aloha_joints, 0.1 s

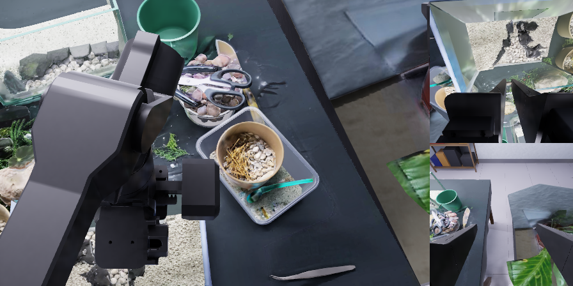R joints 1 70 73 -43 1 1, 355 -307 280, 77 0 -64, -1 -100 0, 86. L joints -36 105 100 -84 -5 164, 289 122 170, 8 5 -100, 33 94 7, 6. Camera 90 96 718, 40 -15 -91, -35 -94 0
[-0.621, 1.827, 1.751, -1.463, -0.086, 2.868, 0.07, 0.018, 1.216, 1.274, -0.747, 0.017, 0.017, 1.00]

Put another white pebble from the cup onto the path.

[-0.601, 1.811, 1.692, -1.440, -0.095, 2.863, 0.04, 0.018, 1.216, 1.274, -0.747, 0.017, 0.017, 1.00]
